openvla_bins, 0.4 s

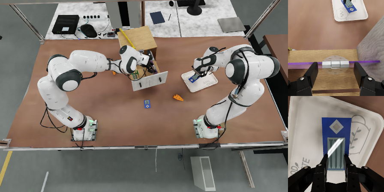R 511 -197 1319, 0 42 91, -63 -71 32, 34. L 81 -235 1150, 62 19 76, 25 87 -42, 70. Camera 1192, -2 -41 -91

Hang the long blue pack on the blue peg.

106 110 90 128 119 135 0 115 118 98 128 128 128 203
